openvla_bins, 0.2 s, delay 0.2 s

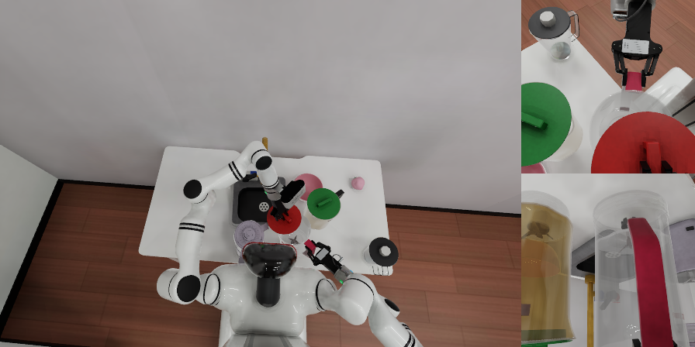R 197 285 1075, -63 -49 61, -74 61 -28, 26. L 90 160 1042, 28 64 72, -68 66 -32, 14. Camera 1345, 0 -42 -91

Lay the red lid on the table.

128 128 128 128 128 128 0 110 117 134 126 122 115 0
